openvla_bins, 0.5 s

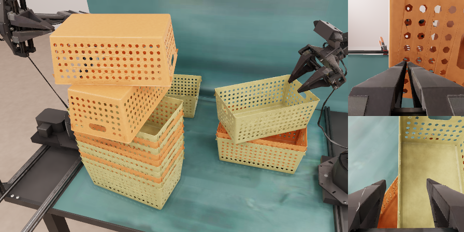R 345 -91 898, -76 60 26, -28 -65 70, 41. L -304 -210 772, 97 21 -16, -8 81 58, 0. Camera 807, -4 -80 -60

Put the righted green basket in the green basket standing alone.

128 128 128 128 128 128 148 130 140 134 130 128 130 0
